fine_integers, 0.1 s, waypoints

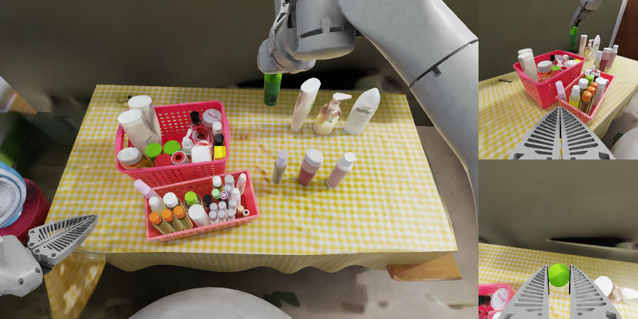R 773 -224 249, 62 1 -78, 2 -100 0, 40. L 460 183 162, 62 -58 -53, -68 -73 0, 0. Base. Camera 273 -111 716, 48 -3 -88, -8 -100 -1
77317,-22448,24855,-29655,-261,-10329,3992,46024,18278,16206,23070,-9086,12707,0,0,0,0

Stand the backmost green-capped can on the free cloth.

77453,-23552,20086,-29754,109,-10239,3566,46018,18275,16185,23074,-9021,12702,0,-9,-8,3
